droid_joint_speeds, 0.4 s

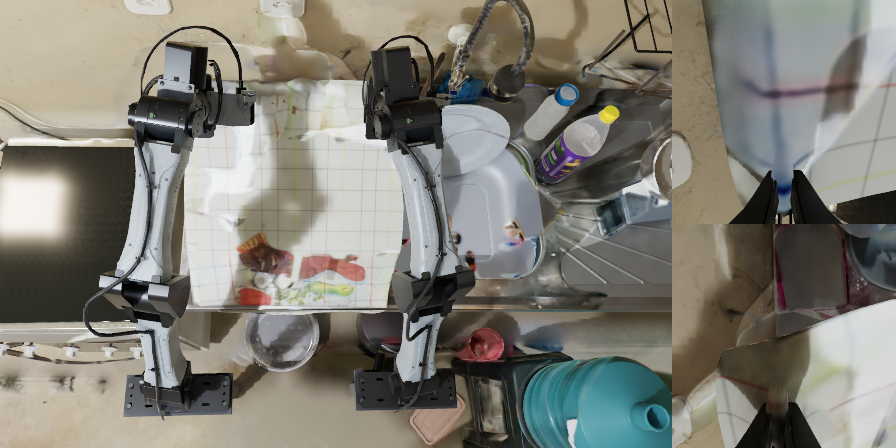R joints 11 120 140 -75 6 99, 495 -153 296, 59 1 -80, -80 1 -59, 9. L joints -10 119 138 -73 -7 83, 497 166 296, 60 3 -80, -80 1 -60, 9. Camera 0 -4 1148, 30 -7 -95, -2 -100 7

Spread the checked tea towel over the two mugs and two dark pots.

[-0.03, 0.29, 0.01, 0.17, -0.03, -0.01, 1.00, 0.04, 0.27, -0.02, 0.18, 0.03, 0.01, 1.00]
